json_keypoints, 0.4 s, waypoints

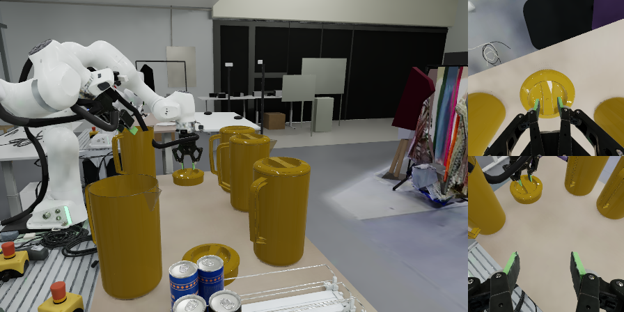R 277 127 310, 52 47 -71, 67 -74 0, 58. L 504 451 64, 0 0 -100, 97 -26 0, 43. Camera 352 -964 503, 24 93 -26, 97 -25 0
{"right": {"points": [214.2, 70.9, 395.7, 250.8, 156.2, 310.2, 302.9, 98.3, 310.2]}, "left": {"points": [503.6, 450.3, 183.8, 534.5, 442.6, 63.8, 473.2, 458.9, 63.8]}}

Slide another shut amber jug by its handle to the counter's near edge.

{"right": {"points": [272.7, -39.0, 392.3, 310.3, 44.8, 305.8, 361.1, -14.2, 305.8]}, "left": {"points": [503.2, 448.6, 350.5, 534.0, 440.4, 230.5, 472.5, 456.9, 230.5]}}
